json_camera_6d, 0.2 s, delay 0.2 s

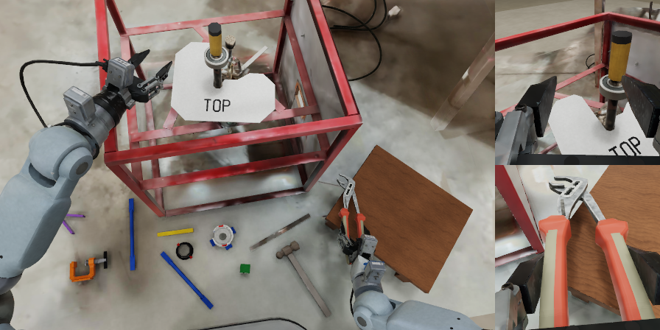R 339 194 1095, 7 -60 79, 99 14 2, 69. L -198 -235 751, 45 -73 51, 88 47 -10, 58. Camera 1297, 5 -33 -94
{"right": {"position": [0.339, 0.194, 1.095], "rotation": [0.123, -0.785, -0.607, 0.990, 0.140, 0.019], "gripper": 0.069}, "left": {"position": [-0.198, -0.235, 0.751], "rotation": [0.161, -0.494, -0.854, 0.879, 0.465, -0.104], "gripper": 0.058}}

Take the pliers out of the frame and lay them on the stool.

{"right": {"position": [0.417, 0.165, 1.116], "rotation": [0.085, -0.718, -0.691, 0.984, 0.170, -0.055], "gripper": 0.027}, "left": {"position": [-0.120, -0.269, 0.773], "rotation": [0.187, -0.516, -0.836, 0.832, 0.536, -0.144], "gripper": 0.057}}
